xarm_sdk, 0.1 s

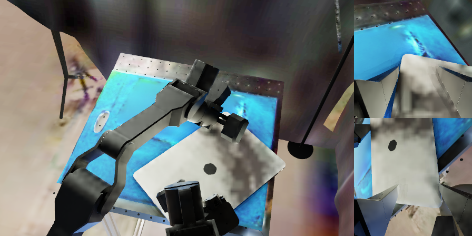R 385 158 40, 50 31 -81, -26 -84 -48, 70. L 647 259 24, 62 -24 -75, -10 -97 23, 69. Camera 146 2 762, 47 39 -79, 63 -78 -1
right.set_servo_cartesian([385.0, 158.1, 40.2, -149.2, -19.6, -28.4])
right.set_gripper_position(688)
left.set_servo_cartesian([646.8, 259.0, 23.9, 162.9, -38.3, 5.2])
left.set_gripper_position(682)

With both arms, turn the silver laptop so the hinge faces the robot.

right.set_servo_cartesian([387.0, 156.2, 39.7, -150.5, -21.6, -26.4])
right.set_gripper_position(681)
left.set_servo_cartesian([648.0, 256.1, 27.2, 163.0, -38.5, 5.0])
left.set_gripper_position(681)
